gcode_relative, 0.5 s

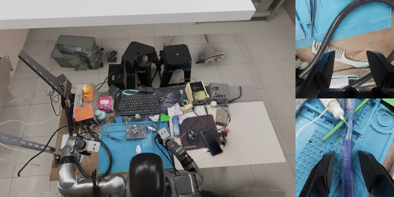R 259 -90 14, 56 32 -77, 49 -87 -1, 34. L 198 314 122, -5 -16 -99, -98 21 1, 47. Camera 34 -2 1045, 44 -2 -90, -7 -100 -2

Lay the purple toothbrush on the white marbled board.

T1 G91 G1 X3.9 Y2.5 Z3.4 A0.5 B-0.7 C0.1 S34.3
T2 G91 G1 X0.0 Y0.0 Z0.0 A0.0 B0.0 C0.0 S47.2
